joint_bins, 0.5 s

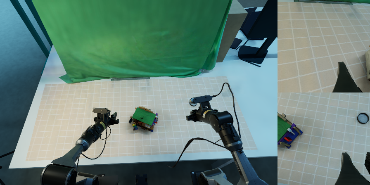R joints 12 62 -63 0 61 0, 270 -238 268, 56 11 -82, 20 -98 0, 26. L joints -14 75 -30 50 -13 -57, 341 196 137, 77 -31 -56, -23 -95 21, 37. Camera -112 33 1027, 56 0 -83, -2 -100 -2

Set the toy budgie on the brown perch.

128 128 128 128 128 128 67 134 106 81 26 235 242 95
